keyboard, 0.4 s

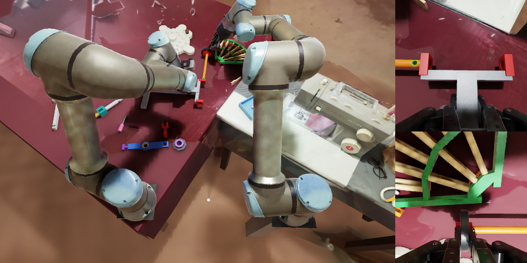R 54 911 974, -47 88 5, -12 -1 -99, 13. L -53 930 724, 35 93 -4, -11 0 -99, 29. Camera 975, -1 88 47, 100 1 0

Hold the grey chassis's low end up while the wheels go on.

R> a2 r1 s19 x13 L> x29
